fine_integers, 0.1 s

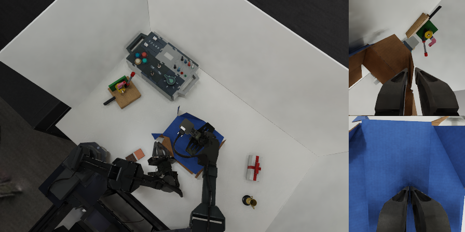R 383 -14 153, 3 34 -94, 100 2 4, 0. L 258 96 102, 48 83 -27, -48 51 72, 10. Camera 205 -39 1269, 17 13 -98, 64 -77 1
38284,-1387,15264,-20235,-20716,-3924,0,25833,9602,10208,-2141,20450,12662,1005

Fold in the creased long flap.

37951,-2297,13375,-20402,-20615,-3298,0,25516,9356,10270,-2156,20422,12659,1193
